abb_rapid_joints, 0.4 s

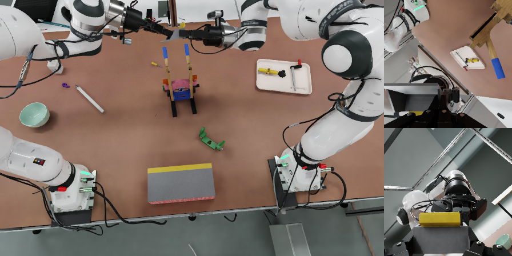R joints 23 10 7 -126 117 93 -97, 419 -11 438, -12 95 28, 70 28 -65, 71. L joints -21 -1 -15 -118 -77 128 -122, 439 22 423, -7 -89 -45, 71 27 -65, 3. Camera -264 -18 1050, 42 -2 -91, -8 -100 -1
T_ROB_R: MoveAbsJ [22.7,9.9,6.5,-126.4,116.7,93.0,-96.9], vmax, fine, tool0;
T_ROB_R: g_MoveTo 70.8;
T_ROB_L: MoveAbsJ [-21.1,-0.9,-15.2,-118.2,-76.6,127.9,-122.1], vmax, fine, tool0;
T_ROB_L: g_MoveTo 3.1;

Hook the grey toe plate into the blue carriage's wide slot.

T_ROB_R: MoveAbsJ [22.7,10.0,6.2,-126.3,116.6,92.8,-97.0], vmax, fine, tool0;
T_ROB_R: g_MoveTo 85.8;
T_ROB_L: MoveAbsJ [-21.2,-0.9,-15.1,-118.3,-76.3,127.8,-122.3], vmax, fine, tool0;
T_ROB_L: g_MoveTo 0.0;
